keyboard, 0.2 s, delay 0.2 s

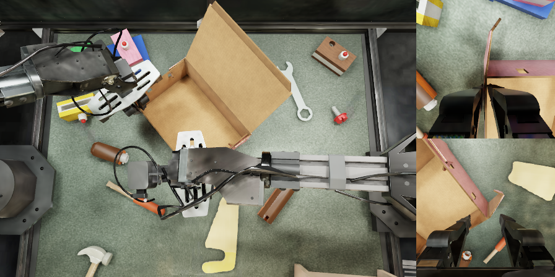R -23 611 30, -1 100 0, 8 1 -100, 45. L -162 641 185, 1 100 1, 77 -2 63, 3. Camera 712, 0 98 18, 100 0 0

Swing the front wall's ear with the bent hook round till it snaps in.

R> f8 w1 q1 L> x3
